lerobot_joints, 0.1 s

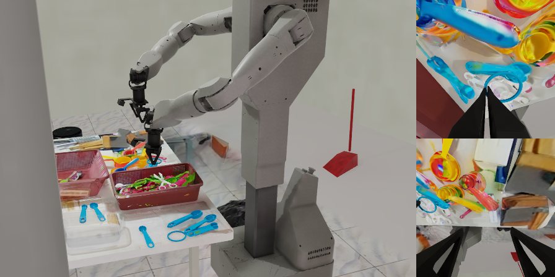R joints -62 -63 88 99 -140 -47 -60, 518 -318 191, 0 0 -100, 0 -100 0, 89. L joints 60 18 -100 -75 121 45 -50, 529 -59 57, 6 -3 -100, -49 -87 0, 4. Torso joints -182. Base. Head 9 54. Camera 1037 1841 884, -35 -87 -34, -93 38 0
{"right_j1.pos": -61.8, "right_j2.pos": -62.9, "right_j3.pos": 87.8, "right_j4.pos": 99.1, "right_j5.pos": -139.6, "right_j6.pos": -46.5, "right_j7.pos": -59.7, "right_grip.pos": 99, "left_j1.pos": 59.9, "left_j2.pos": 18.0, "left_j3.pos": -99.7, "left_j4.pos": -75.4, "left_j5.pos": 121.3, "left_j6.pos": 45.2, "left_j7.pos": -49.7, "left_grip.pos": 4, "t1.pos": -181.6, "forward.pos": 0.0, "left.pos": 0.0, "turn_left.pos": 0.0, "pan.pos": 8.6, "tilt.pos": 54.2}

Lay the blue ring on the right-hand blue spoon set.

{"right_j1.pos": -61.8, "right_j2.pos": -62.9, "right_j3.pos": 87.8, "right_j4.pos": 99.1, "right_j5.pos": -139.6, "right_j6.pos": -46.5, "right_j7.pos": -59.7, "right_grip.pos": 100, "left_j1.pos": 58.8, "left_j2.pos": 18.0, "left_j3.pos": -98.9, "left_j4.pos": -75.0, "left_j5.pos": 120.6, "left_j6.pos": 45.5, "left_j7.pos": -49.7, "left_grip.pos": 0, "t1.pos": -181.6, "forward.pos": 0.0, "left.pos": 0.0, "turn_left.pos": 0.0, "pan.pos": 8.6, "tilt.pos": 54.2}
